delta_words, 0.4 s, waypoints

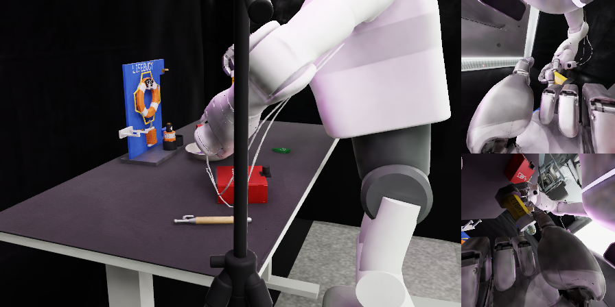R 24 134 1270, -2 60 -80, 100 6 1, 38, tips -53 -72 197, -50 -121 197, -28 -78 95, -8 -81 90, 11 -88 80. L 35 147 1180, 61 -66 44, -11 48 87, 48, tips -54 71 192, -52 129 193, -28 84 91, -7 86 85, 10 93 75. Camera 391, 0 28 96, 100 0 0

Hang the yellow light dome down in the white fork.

R right 48 up 21 near 7 tipnear 6 ccw 7 tipright 25 close 38t500500500 L right 5 up 7 away 4 tipleft 1 open 3t500500500i500499500m500500500
